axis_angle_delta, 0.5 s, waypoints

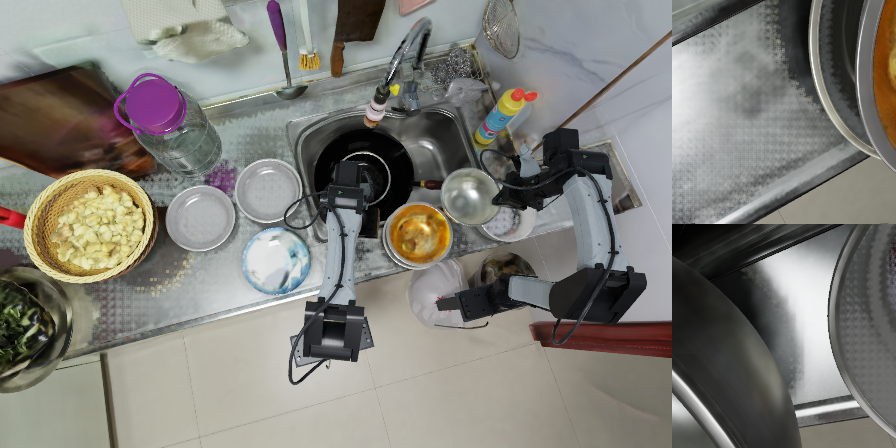R 228 -245 173, 12 36 -92, -40 -83 -38, 3. L 243 80 144, -10 -33 -94, -33 -88 34, 46. Camera 56 207 1085, 23 -6 -97, -25 -97 0

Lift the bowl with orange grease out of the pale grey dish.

right position: -3.0 -4.5 0.9; rotation: 0.06 -0.25 -0.97 10.9; gripper: 0.0
left position: -0.5 -6.4 -0.1; rotation: -0.86 0.50 0.05 11.4; gripper: 4.6
